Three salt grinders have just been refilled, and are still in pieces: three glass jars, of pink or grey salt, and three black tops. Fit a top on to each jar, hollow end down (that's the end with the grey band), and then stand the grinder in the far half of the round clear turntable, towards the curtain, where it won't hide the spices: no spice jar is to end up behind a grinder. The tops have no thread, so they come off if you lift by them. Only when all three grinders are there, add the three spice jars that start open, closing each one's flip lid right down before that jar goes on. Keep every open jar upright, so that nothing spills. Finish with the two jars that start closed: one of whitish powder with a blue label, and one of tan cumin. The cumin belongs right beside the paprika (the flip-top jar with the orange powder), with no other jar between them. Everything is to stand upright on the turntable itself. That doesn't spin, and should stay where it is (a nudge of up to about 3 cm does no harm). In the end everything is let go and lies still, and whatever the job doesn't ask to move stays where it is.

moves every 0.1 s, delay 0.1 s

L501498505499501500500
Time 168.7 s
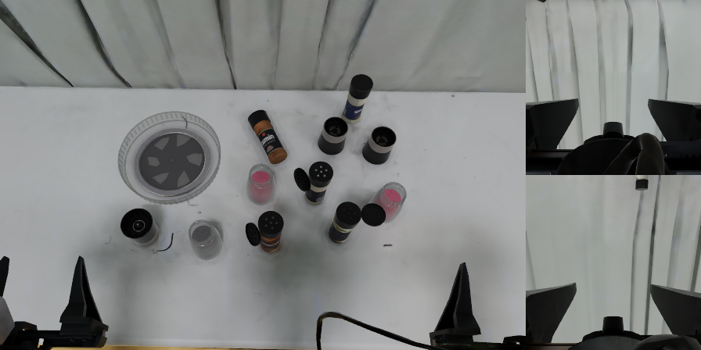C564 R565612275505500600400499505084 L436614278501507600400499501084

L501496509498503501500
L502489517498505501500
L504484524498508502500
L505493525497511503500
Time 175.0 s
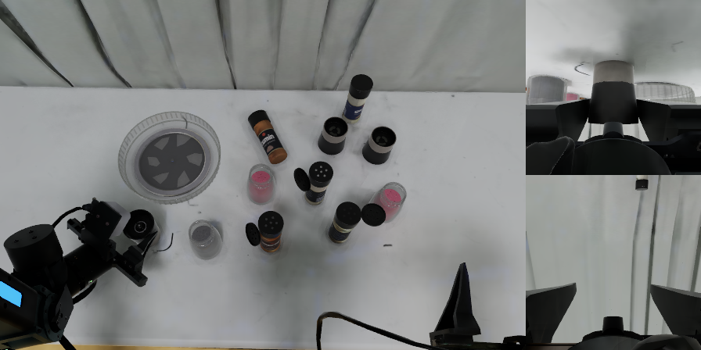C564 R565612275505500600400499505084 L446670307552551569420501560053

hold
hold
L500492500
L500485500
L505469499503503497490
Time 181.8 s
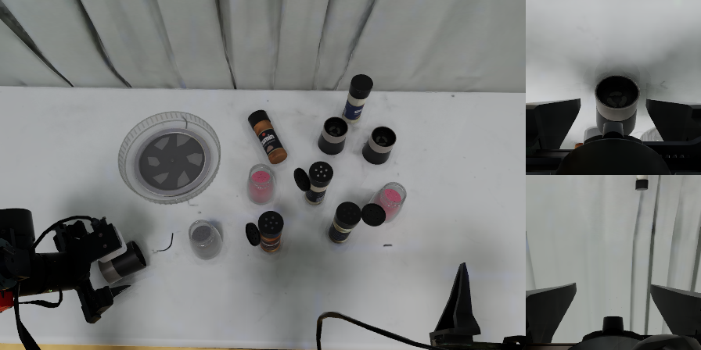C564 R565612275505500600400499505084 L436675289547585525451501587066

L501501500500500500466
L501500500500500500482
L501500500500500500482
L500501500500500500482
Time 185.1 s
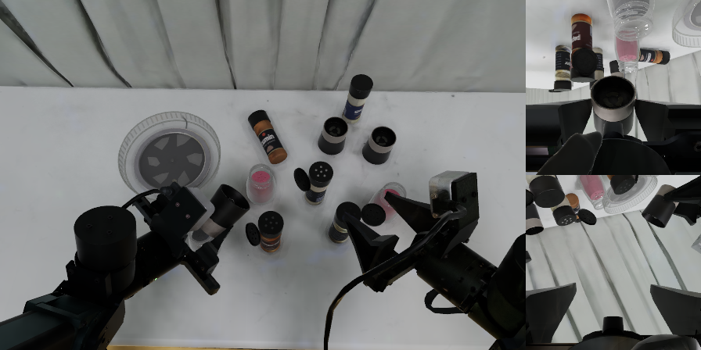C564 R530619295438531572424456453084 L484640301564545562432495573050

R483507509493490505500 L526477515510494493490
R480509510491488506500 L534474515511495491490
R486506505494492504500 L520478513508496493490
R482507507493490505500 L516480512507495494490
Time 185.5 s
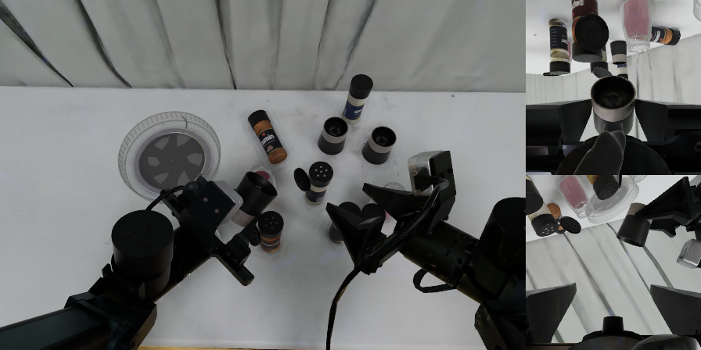C564 R524620299429532562432449448084 L495636304565535568429494571050

R477508511490487506500 L517481512507495494490
R481509508491489505500 L515482509507497495490
R484508505492491505500 L506486507505498496490
R485508505493491505500 L500489506504498498490
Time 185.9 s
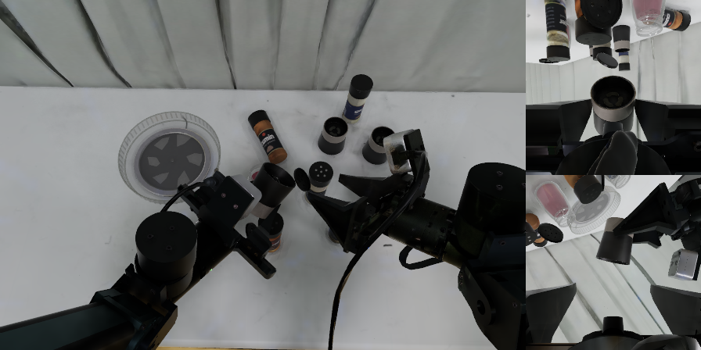C564 R517621302420532550442440445084 L499634306564530571427494568050

R485508505493491504500 L499490505504498498490
R487508504493492503500 L499490505504498498490
R490508503494494503500 L500490505503499498490
R491508502495495503500 L500491504503499499490
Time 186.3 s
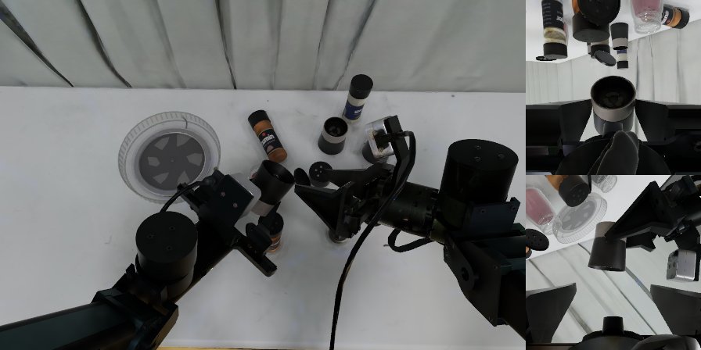C564 R513622305414531541450434444084 L499633306564529572427494568050

R491507502495495502500 L500493503
R491506503496495502500 L499495502
R492507502495495502500 L500496501
R494507501496496502500 L500497501
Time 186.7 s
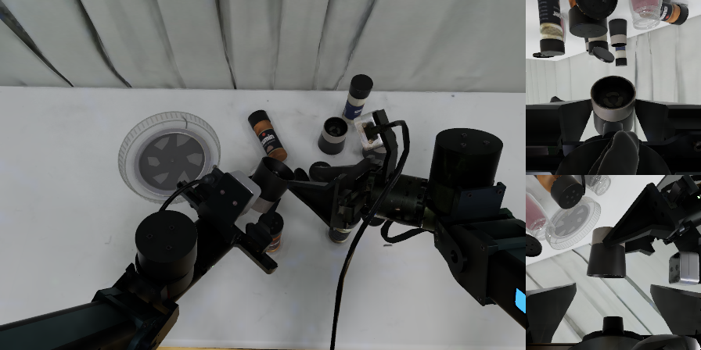C564 R510622306412530536454431444084 L499632307563527572426494567050

R496507499497497501500 L500498501
R498507499
R498506499
R498507499
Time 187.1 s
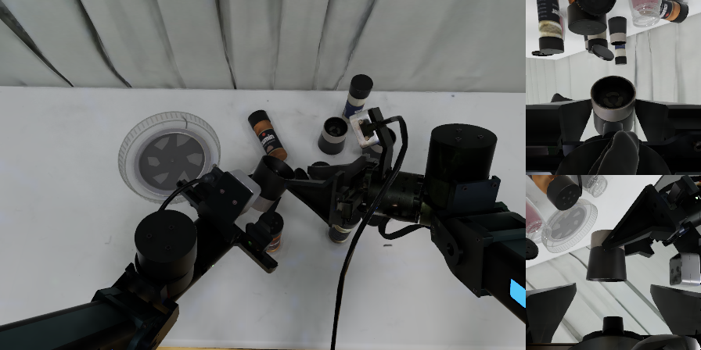C564 R510622306411530534455430444084 L499631307563527573426493567050

R498507499
R499504499
hold
hold
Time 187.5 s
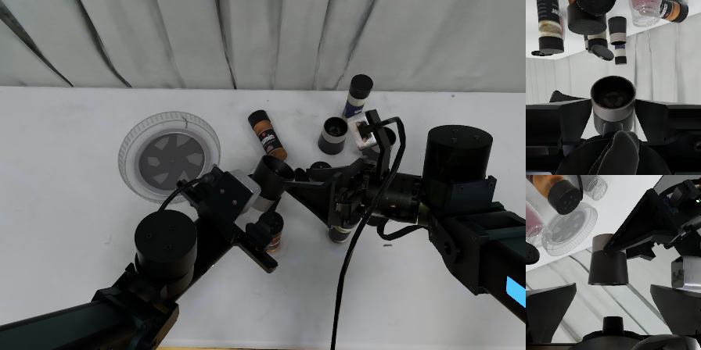C564 R509624306410530533456429444084 L499631307563527573426493567050

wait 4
R493506503
R487511505
R491508505
R492504506
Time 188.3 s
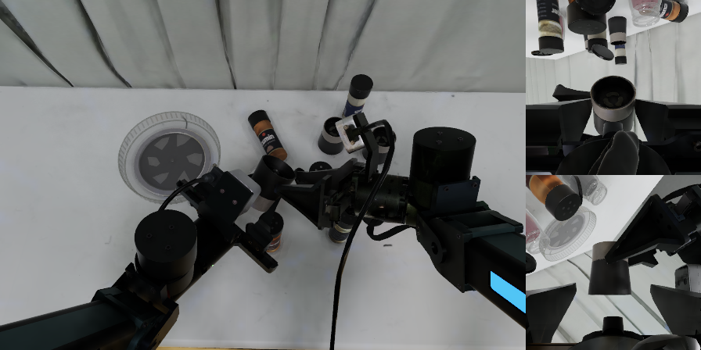C564 R506627306410530531457429444084 L499631307563527573426493567050

R491504507
R489505506
R492503506
R494502506
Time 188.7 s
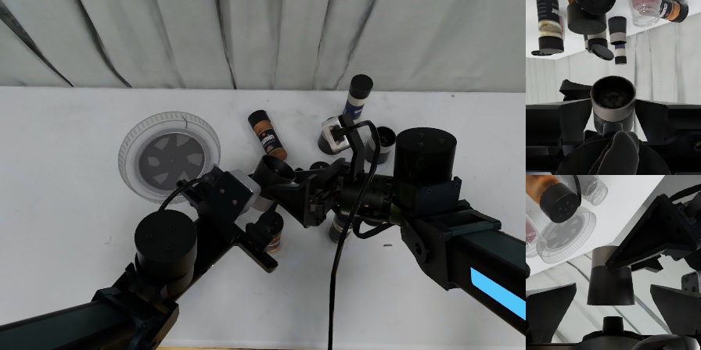C564 R502628307410530531457429444084 L499631307563527573426493567050

R494502506
R494503505
R494502505
R496502505
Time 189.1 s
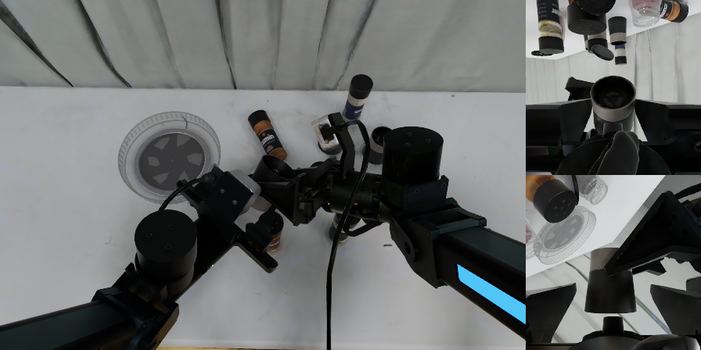C564 R499629308410530531457429444084 L499631307563527573426493567050

R498501505500501500460
R500501504499501500460
R501500502499501500463
R500500500499501500481
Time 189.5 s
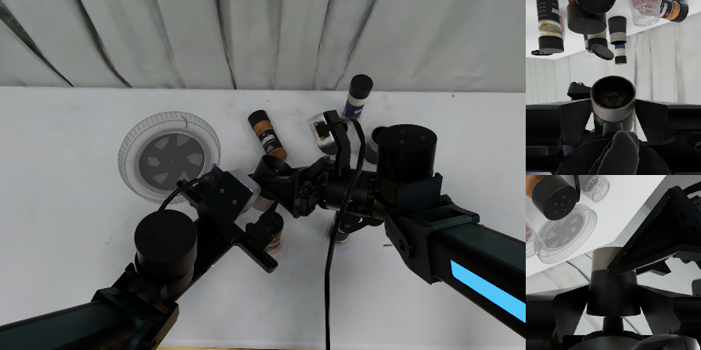C564 R499630310410530532456429444052 L499631307563527573426493567050

R500500500499501500482
R500500500499501500482
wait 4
L499500500500500500520
L499500500500500500520
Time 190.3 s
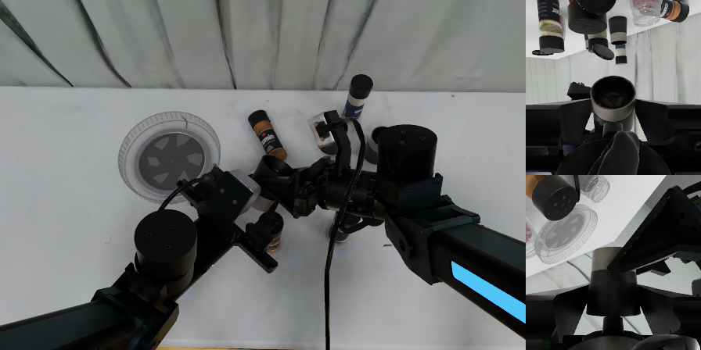C564 R499630310410531532456429445052 L499631307563527573426494567054

L500500500500500500514
hold
hold
hold
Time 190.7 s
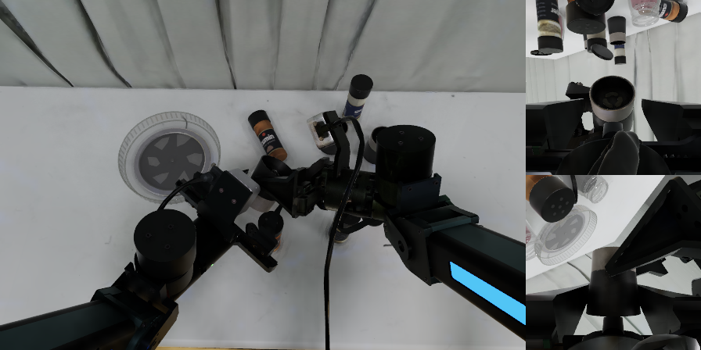C564 R499630310410531532456428446052 L499631307563527573426494567068

hold
R503498501 L497498495
R504496501 L494497491
R510494502501499500490 L486494484
R514492503502499500490 L479493479499499501500
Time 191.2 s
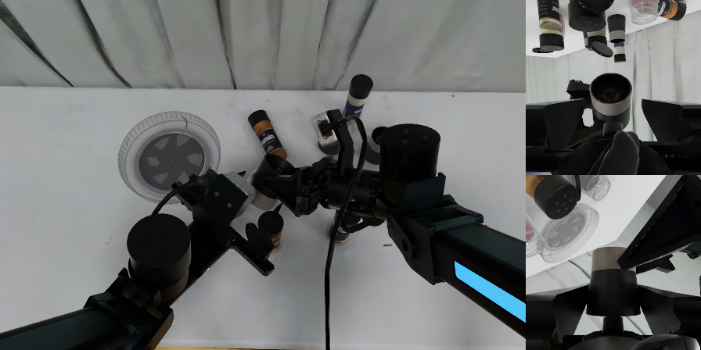C564 R501629310411531533455429445052 L496629304563526573425493566068

R523495503506500498490 L472494480497497502500
R528500502510500497490 L467497484495495503500
R524503501509499497490 L473501488495495504500
R524504500510499497490 L472503490494495504500
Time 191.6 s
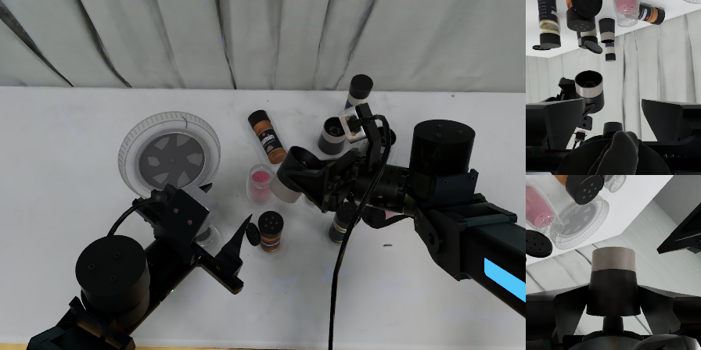C564 R511628313413531538451436440052 L485625299558528577421494561068

R526505499512498497490 L466503491493493505500
R530505501513499497490 L462503491493492505500
R530504501513499497490 L464504490493492505500
R530505501513499496490 L464505490492492504500
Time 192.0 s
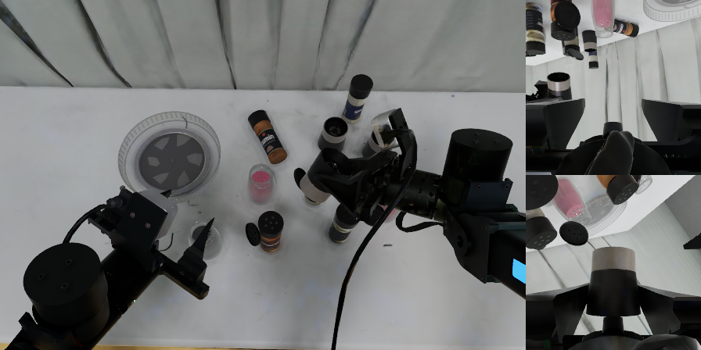C564 R523630313415529543448448432052 L471623296547536581415493552068

R530505501513499496490 L463503490492492503500
R529505500513499496490 L463503490492492503500
R529505500513499497490 L464502490492493502500
R529505500514499497490 L465500490492493502500
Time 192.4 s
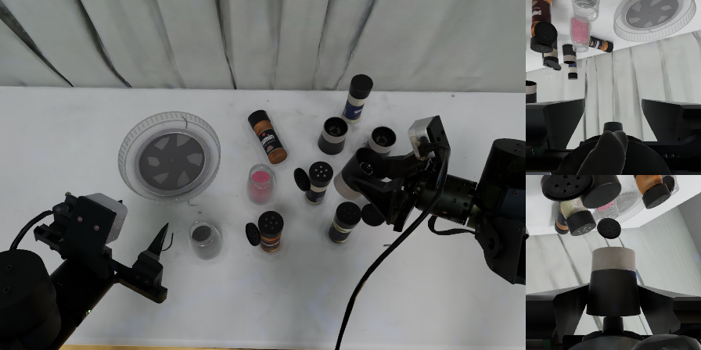C564 R535633315417527549444463426052 L456623294535544583409494541068

R529506500514499497490 L465500490493493501500
R528506500513499496490 L465499490493493500500
R528506500513499496490 L466499490493493500500
R523510500512498497490 L469498491494494500500
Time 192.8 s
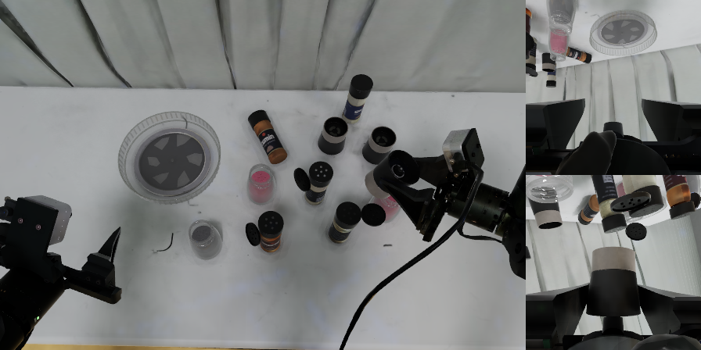C564 R548636316420523555441479422052 L441622291524551583405496530068

R517513499511498498490 L473499492494495499500
R512512499510498498490 L478499493495496499500
R510508499508499499490 L483499494496497499500
R507507499506499499490 L487499495497498499500
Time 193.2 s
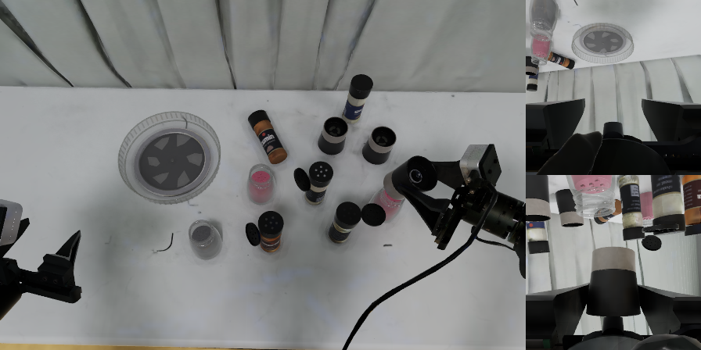C564 R554641317421520558440491420052 L431621289517555581402498522068

R503504498504498500490 L493499497
R502504497503498501490 L495499497499500499500
R502504498502498501490 L495499498
R502504498502499500490 L494499498499500499500
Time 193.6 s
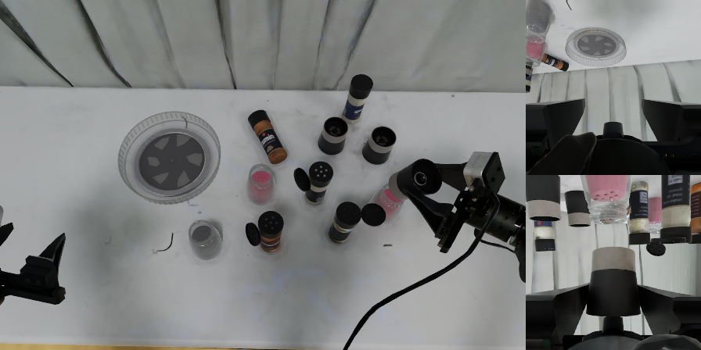C564 R556643317421518558440496420052 L427621288515557581402499519068

R501504498502499501490 L495498498498500499500
R501505498502499501490 L495498498498499499500
R501505498502499501490 L495499498
R501504497 L497500498
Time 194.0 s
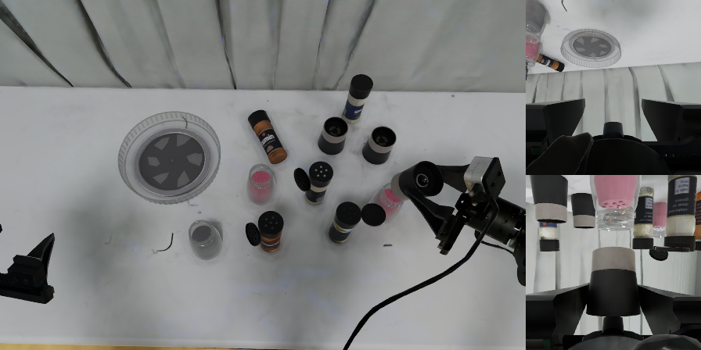C564 R558645317422517560440500420052 L424621287514558580401500517068

R500502497
R498500497 L502499499
R497500497 L502499500
R497500497 L502499500
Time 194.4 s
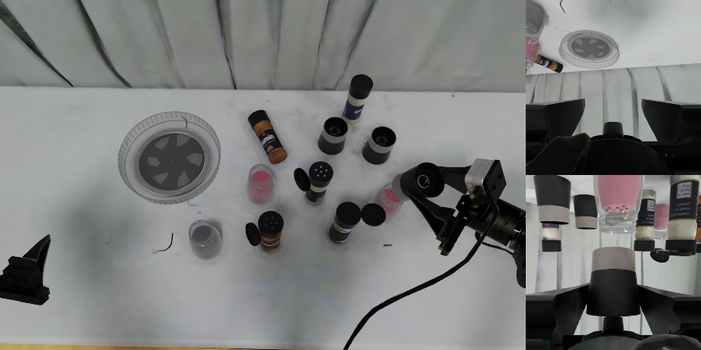C564 R558645317422517560439501421052 L424621287514558580402500517068

R497500497
R498500498
R499500499
R499501499
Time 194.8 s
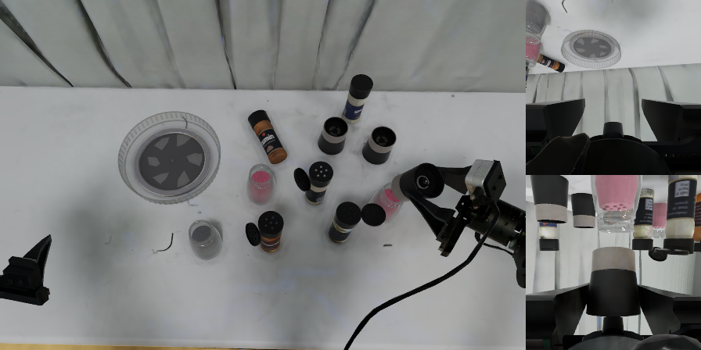C564 R558645317421516559440500420052 L424621287515558580402500518068

hold
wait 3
R500502500
R500504500
R500507500500500499490
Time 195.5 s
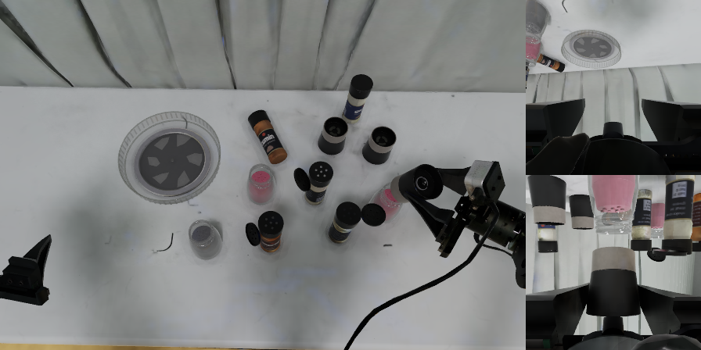C564 R558646316421516559441499420052 L424621287515558580402500518068

R500509500
R500511500
R501512501
R500510502
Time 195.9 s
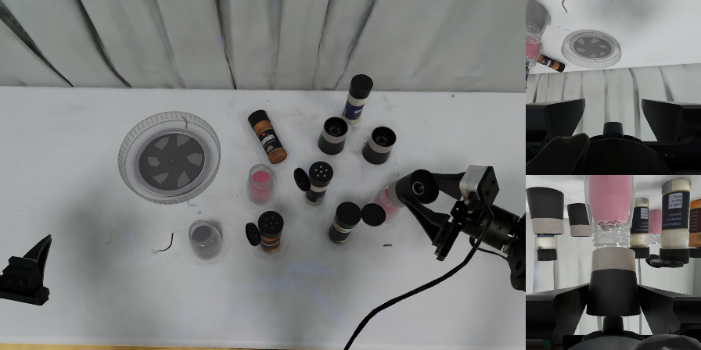C564 R557650316420517558441497419052 L424621287515558580402500518068

R499508503
R497505504500500499490
R496503504
R495503505497501497490
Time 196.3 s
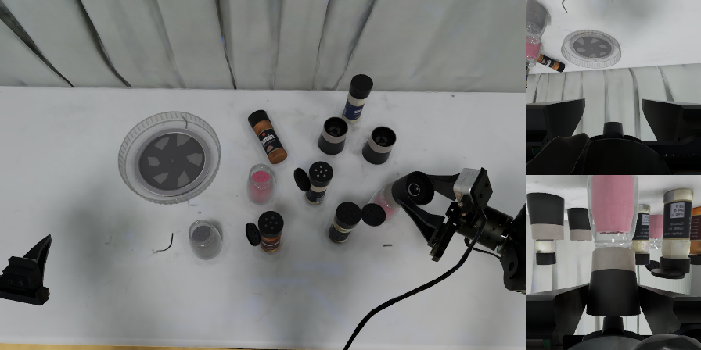C564 R556652317420516557442499419052 L424621287515558580402500518068

R495504506496501494490
R496504506493501490490
R496505505491501487490
R496506504489501484490
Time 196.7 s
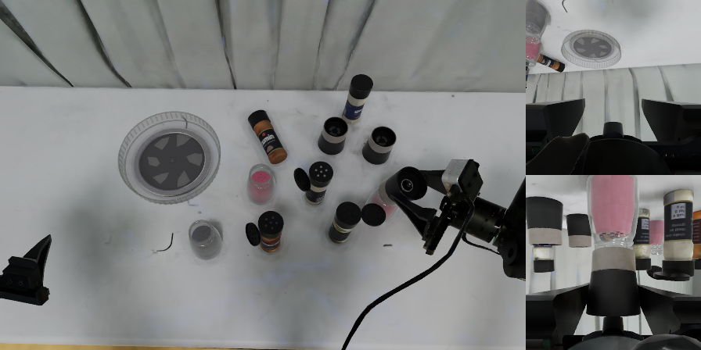C564 R554652319422529556441498419052 L424621287515558580402500518068

R495507503488501482490
R497507501490501485490
R499506500492500488490
R501504500496500493490
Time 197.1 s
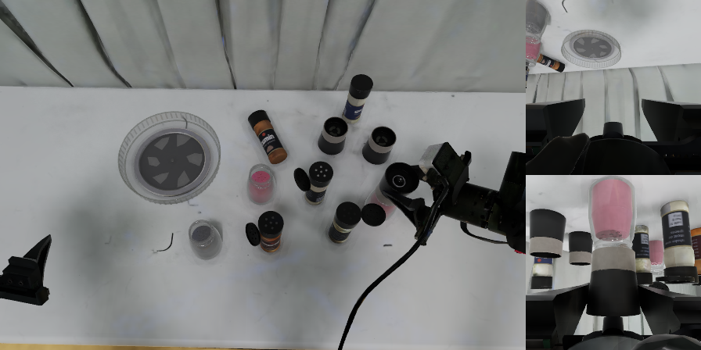C564 R552654319429549551441498419052 L424621287515558580402500518068

R501502500498500496490
R502502500
R502501501
hold
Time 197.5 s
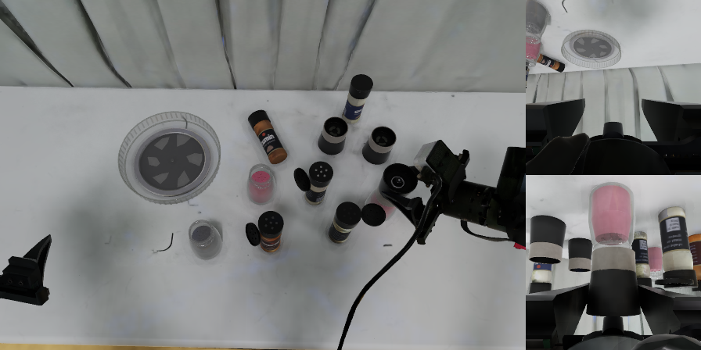C564 R552654319430551549441498419052 L424621287515558580402500518068

hold
R501501500501501499516
R501501500501501499516
R501500501500501500512
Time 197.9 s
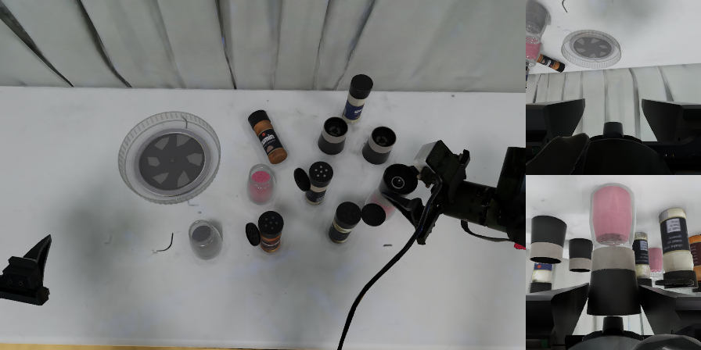C564 R552654319431552550441499419065 L424621287515558580402500518068

hold
hold
hold
hold
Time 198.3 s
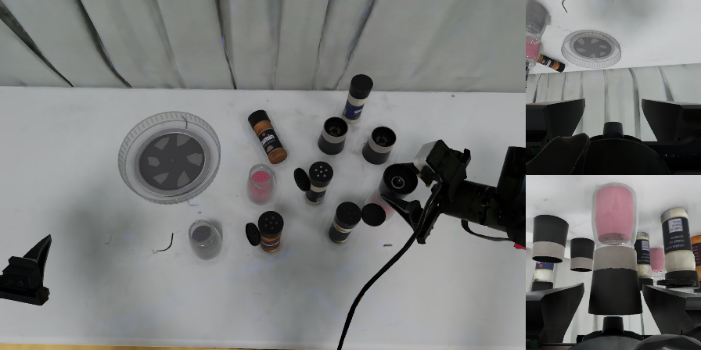C564 R552654320431552550441499419066 L424621287515558580402500518068

R504498497
R508494494
R515489488
R519486484
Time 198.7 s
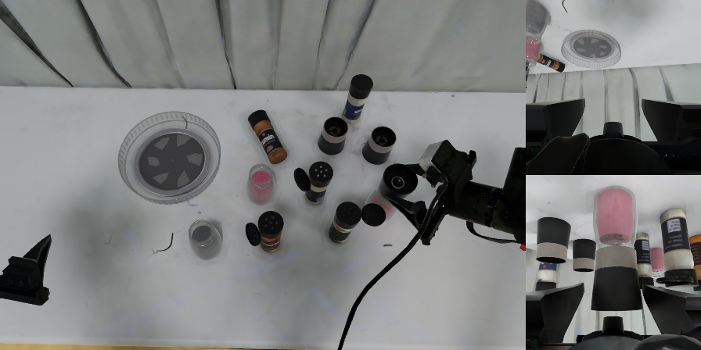C564 R556652318432552551439499420066 L424621287515558580402500518068

R514499485502498503515
R507512489503498504515
R503517493503498504508
R503512496504498503500
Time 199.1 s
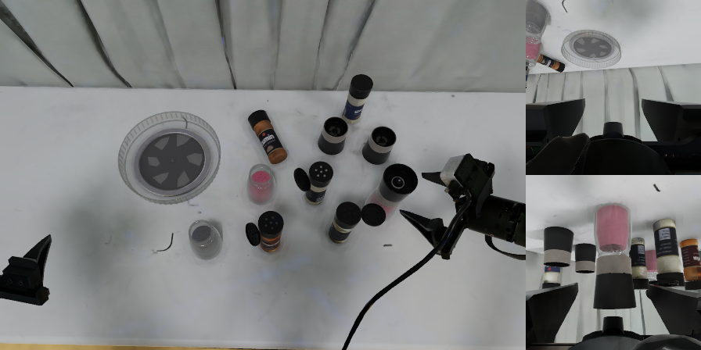C564 R560656313430550551440497420081 L424621287515558580402500518068

R502508498504499502500
R500507499503499502500
R500506500503499502500
R500505499503499502500
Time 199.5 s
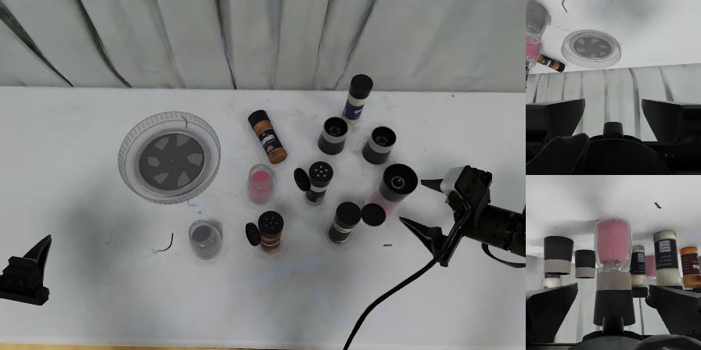C564 R561659313429547552440498420081 L424621287515558580402500518068

R500505499503499502500
R500505499502499502500
R500504499502499502500
R499501499
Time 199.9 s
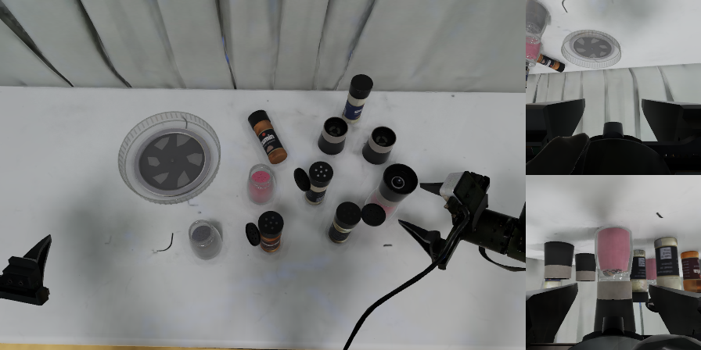C564 R562662313429546553440499420081 L424621287515558580402500518068

R498499499
R498498499
R498498499
R499498499
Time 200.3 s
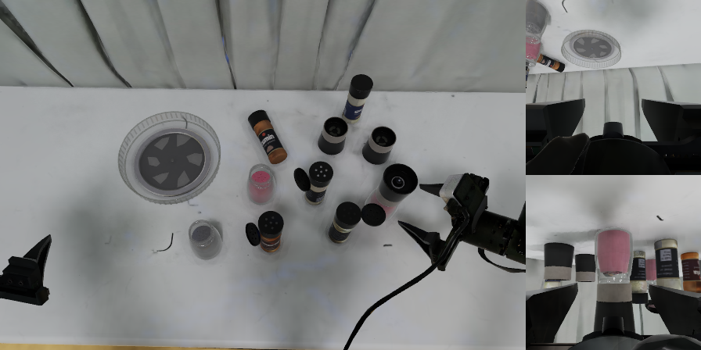C564 R562662313428545553440499420081 L424621287515558580402500518068

R499498499
hold
hold
hold
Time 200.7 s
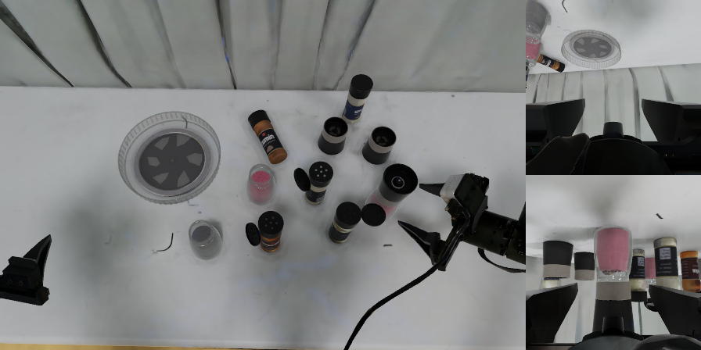C564 R561662312428544553441500419081 L424621287515558580402500518068

hold
R491507506
R482513513
R479514516
R483512516
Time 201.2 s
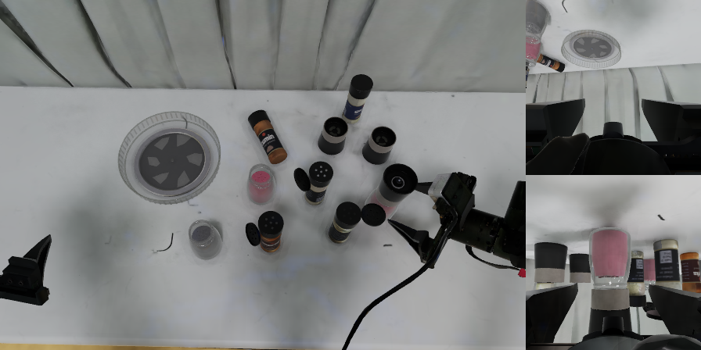C564 R555666315426543552442499418081 L424621287515558580402500518068

R490509514
R493506511
R498503507500502499460
R500502504500502499460
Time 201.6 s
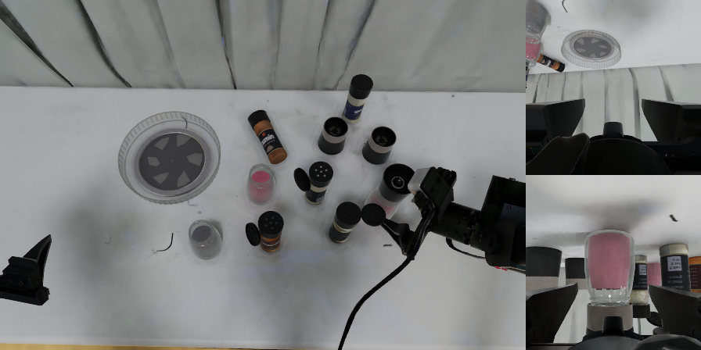C564 R552668318426543552442499419067 L424621287515558580402500518068

R502501503500501498467
R501502502499501499486
R501502501499501499486
R501502501499501499486
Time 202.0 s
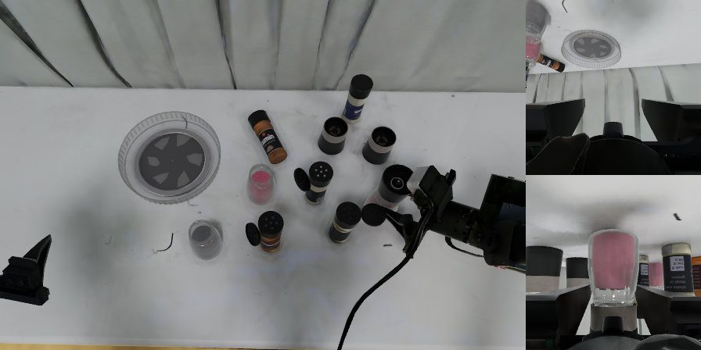C564 R552668319427543552442499419049 L424621287515558580402500518068

R501497501
R501492501
R501481501
R499470501
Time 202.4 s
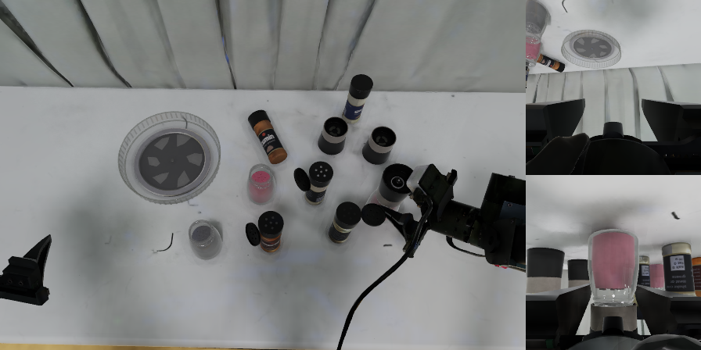C564 R553667318429547552440498420049 L424621287515558580402500518068

R498468502503498502490
R497474502503498502490
R497484501502498502490
R497489501503498502490
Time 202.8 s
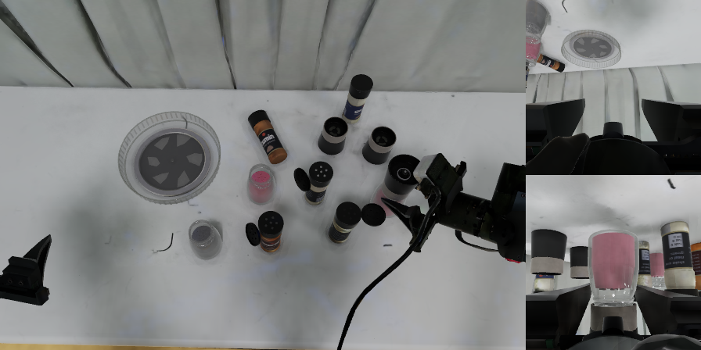C564 R553659319429547553440498420049 L424621287515558580402500518068

R497491502503498502490
R498491502504498502490
R498491502504498502490
R497491503504498502490
R497491502503498502490
